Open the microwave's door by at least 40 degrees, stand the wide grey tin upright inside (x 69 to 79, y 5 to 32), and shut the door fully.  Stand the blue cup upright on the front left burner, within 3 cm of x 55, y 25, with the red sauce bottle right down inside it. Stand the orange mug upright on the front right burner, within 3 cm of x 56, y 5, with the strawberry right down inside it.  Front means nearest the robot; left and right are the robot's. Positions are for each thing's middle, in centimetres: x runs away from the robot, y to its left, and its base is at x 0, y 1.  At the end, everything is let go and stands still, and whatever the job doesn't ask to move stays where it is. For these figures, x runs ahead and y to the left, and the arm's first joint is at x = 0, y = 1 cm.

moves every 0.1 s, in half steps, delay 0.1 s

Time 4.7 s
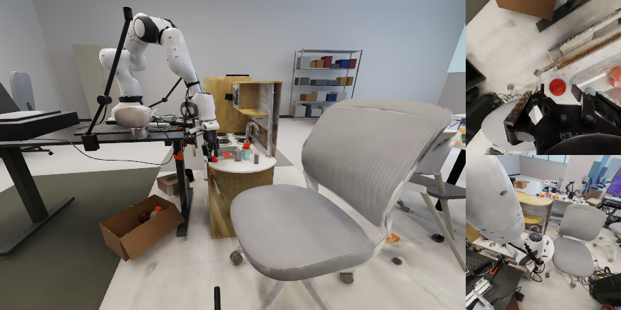C521 R474596485508600499536498593067e412439510

hold
R496500500
R496500500
R496500500
hold
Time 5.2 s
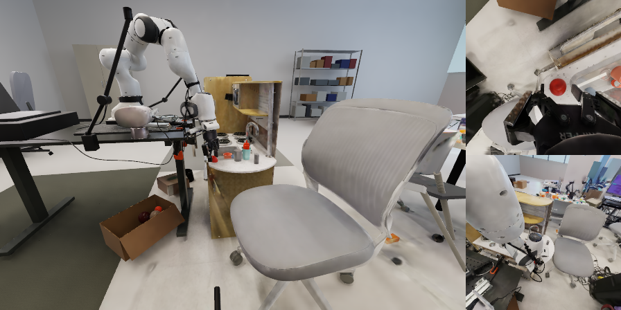C521 R474596485508600498536499593067e412439510

R497498501500502500460
R498498499500502500460
R498498499500502500460
R500498500500502500460
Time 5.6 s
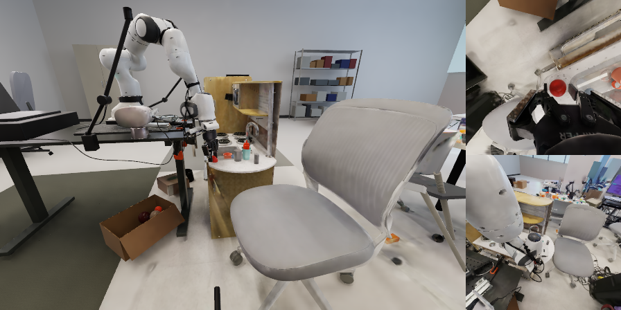C521 R474596485508600497536500593050e412439511

R500498500500502500460
R499498502500500500461
R499498502500500500461
R499498502500500500461
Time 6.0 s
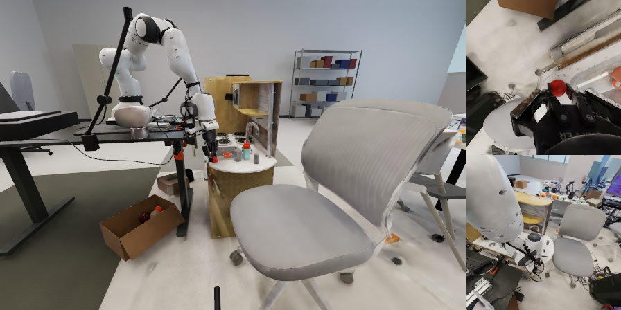C521 R474596484508600497537500593039e412439511

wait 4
R492470507
R485442513
R492414525
R502392534501502503490
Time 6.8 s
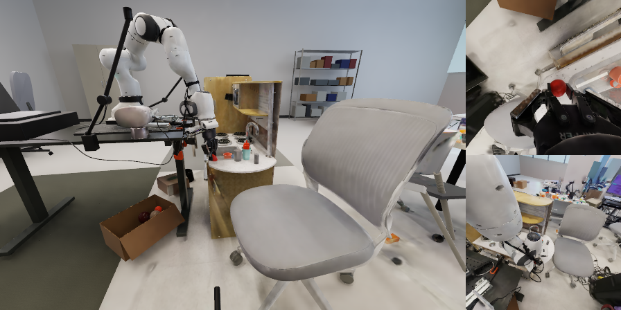C521 R473594485509600497537500593039e412436512

R519394567502508505490
R531406597505514509490
R545442630504520511490
R552474647504522511490
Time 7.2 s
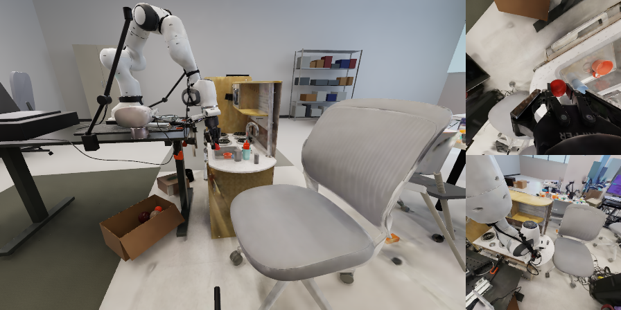C521 R478580494509600496540500591039e410426520

R552512651502524510490
R552540647503526508490
R553562631500526504490
R557578618498524504490
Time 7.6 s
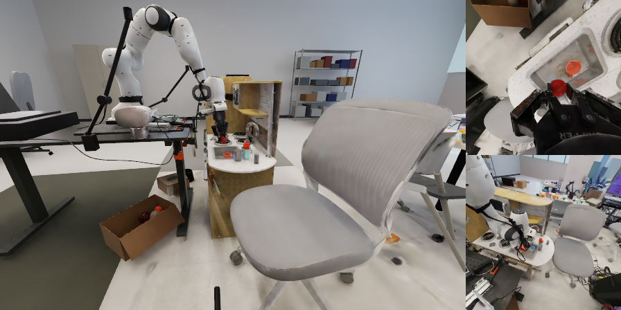C521 R485578520507600497551499586039e413424535

R546580590499520502490
R535576570497516501490
R527556533499512502490
R522538506498508499490
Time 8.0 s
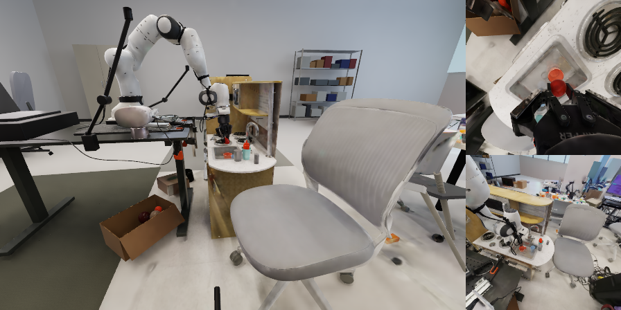C521 R489586536505600496559500581039e418431546

R522524491
R519516487
R518514491
R517516497
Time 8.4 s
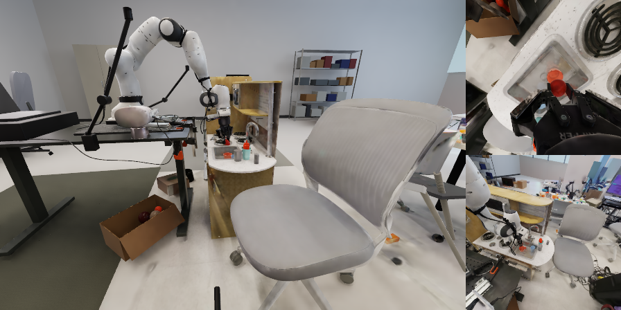C521 R489588537505600495560501580039e419433548

R513516500
R509514500
R504510500
R502504501
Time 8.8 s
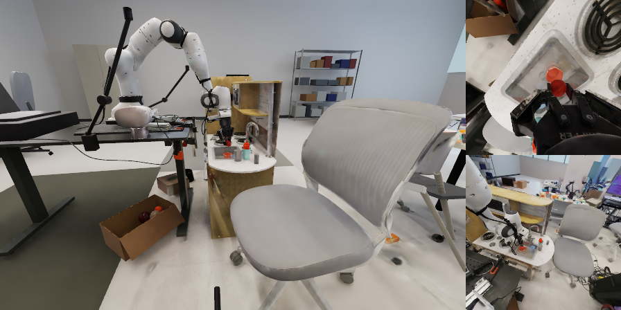C521 R491590536506600495561500579039e420435548

hold
R497496501
R497494501
R497496501
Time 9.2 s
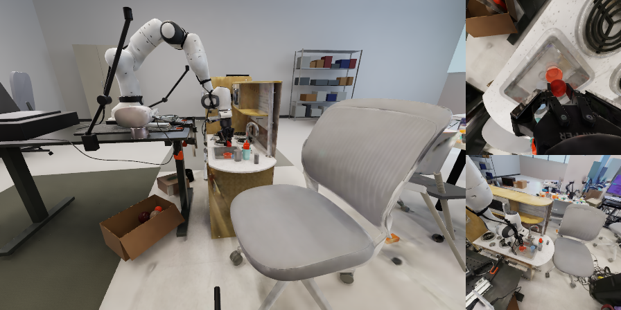C521 R492591536506600495561500579039e421436548

R497496501
R497496501
R496496500
R497496501
R497496501
R497496501
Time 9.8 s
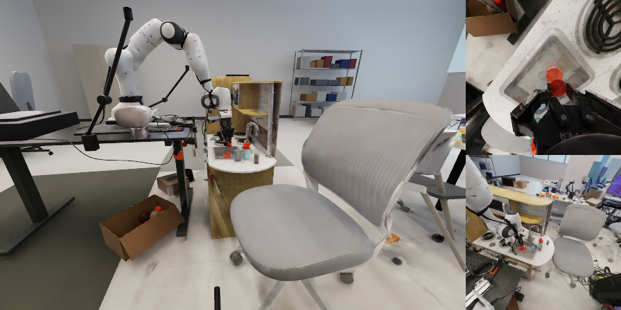C521 R492591536506600495561500579039e421436548

R497496501
R497496501
R497496501
R496496500
R496496500
R495498502
R493498501
R493500501
R496500500
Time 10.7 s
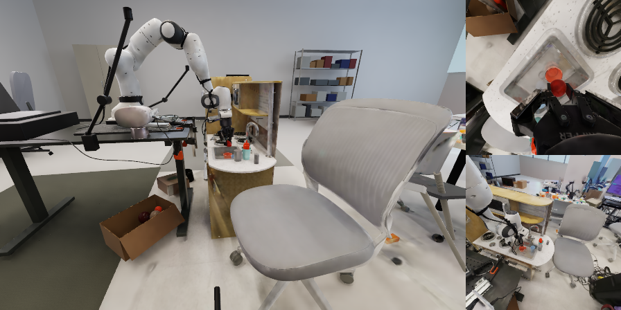C521 R492590536506600495561500579039e420436548

hold
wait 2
R511524501
R520548501
R520572501
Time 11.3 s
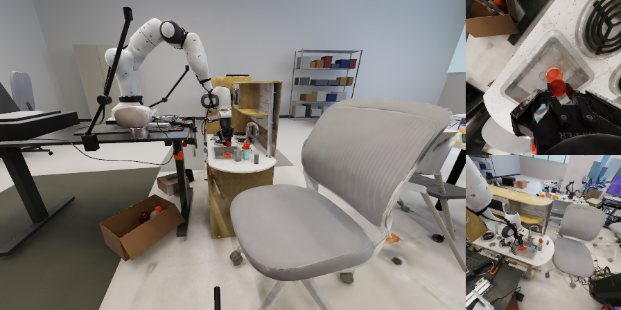C521 R491590536505600496561500579039e421436548

R522594500
R521594497
R524586496
R515564496
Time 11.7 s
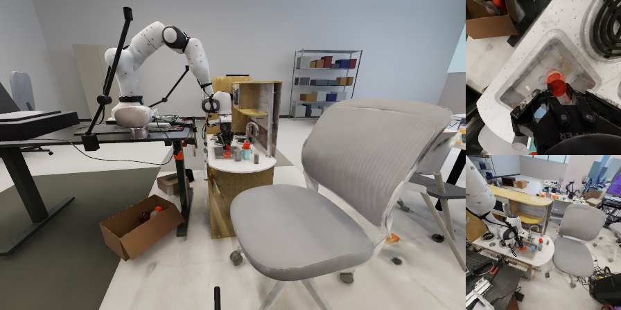C521 R491598537503600496561501579039e423442548

R505542498
R507528499501500494490
R512520499499500493490
R514516498499498493490
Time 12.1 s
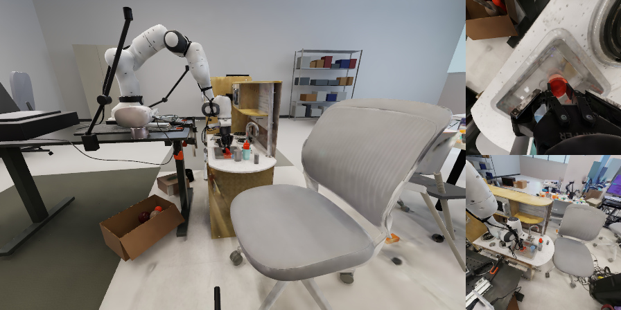C521 R489603537502600496561502579039e424446547

R514516498499498493490
R514516498499498493490
R514516498499500493490
R512516499498500495540
R508516497500500496540
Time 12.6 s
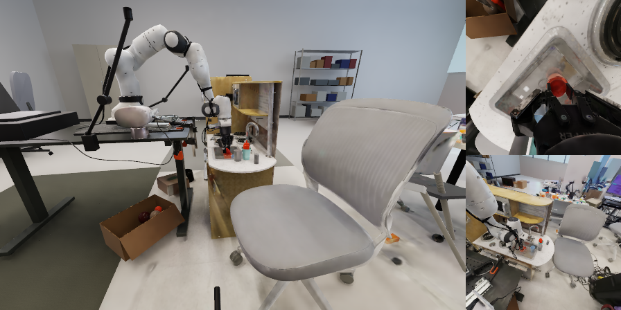C521 R490603537504600496561501579039e424446547

R508512497499500497540
R507506499501500498532
R507502499500500500523
R504498500500500500515
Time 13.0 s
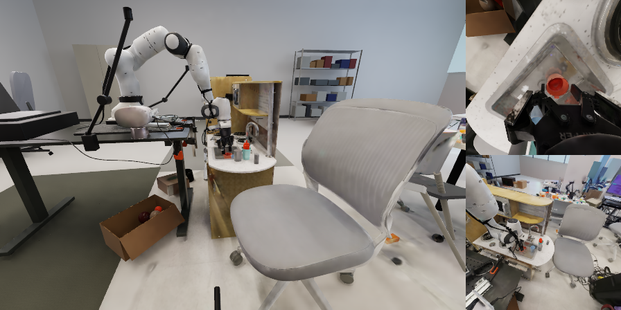C521 R491605537506600496561500580069e424448547

R500496500500500500506
hold
R496498500
R496498500
R496498500
R496498500
R496498500
R496498500
R508516497
R522536495
R512534494
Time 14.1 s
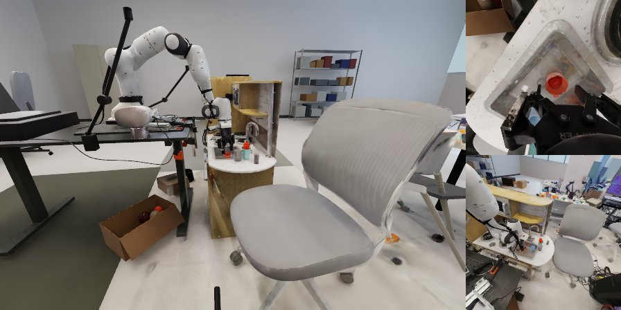C521 R492606536506600496561500580079e425449547

R499530497
R496522500
R499512502
R506504501
